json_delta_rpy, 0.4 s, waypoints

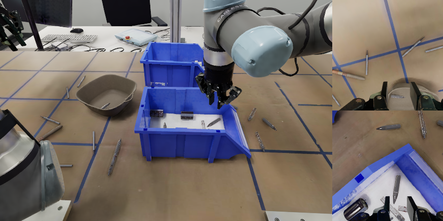R 393 -143 131, 17 -13 -98, -64 -77 -1, 27. L 530 522 254, 0 -23 -97, 97 -26 6, 34. Camera -68 -18 508, 74 5 -67, 5 -100 -2

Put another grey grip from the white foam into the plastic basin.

{"right": {"position": {"x": 1.0, "y": -2.0, "z": -83.7}, "rotation": {"roll": -0.1, "pitch": 0.2, "yaw": 0.0}}, "left": {"rotation": {"roll": -0.1, "pitch": 0.0, "yaw": 0.0}, "grip": 0.38}}
